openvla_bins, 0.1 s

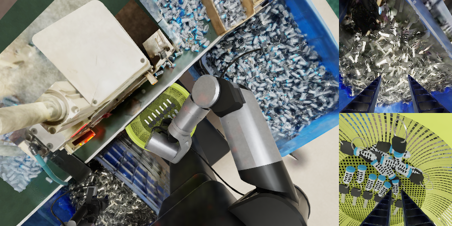R -33 62 876, 0 -17 99, -45 88 15, 21. L -370 450 982, -1 -10 99, 100 4 1, 54. Camera 756, 0 17 -99

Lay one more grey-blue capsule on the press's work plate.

128 128 129 128 128 128 42 128 128 128 128 128 128 136
